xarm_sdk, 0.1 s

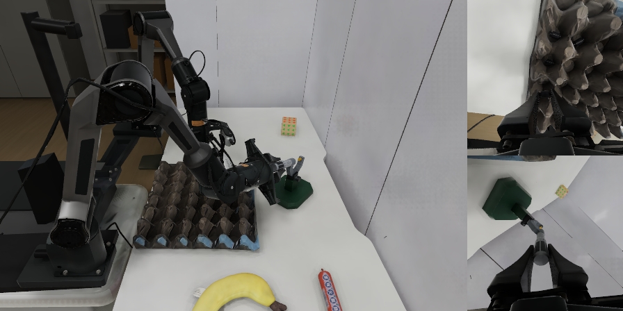R 419 -98 149, 66 69 -30, -34 63 70, 24. L 211 49 69, 1 0 -100, 20 -98 0, 21. Camera 285 -711 598, 3 83 -56, 100 -3 0
right.set_servo_cartesian([419.1, -98.1, 149.3, 113.6, 40.6, 152.0])
right.set_gripper_position(203)
left.set_servo_cartesian([211.4, 49.0, 69.3, 179.9, -0.5, 11.3])
left.set_gripper_position(177)

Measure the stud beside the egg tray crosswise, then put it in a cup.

right.set_gripper_position(141)
left.set_servo_cartesian([211.4, 49.8, 41.5, 180.5, -0.2, 11.3])
left.set_gripper_position(87)
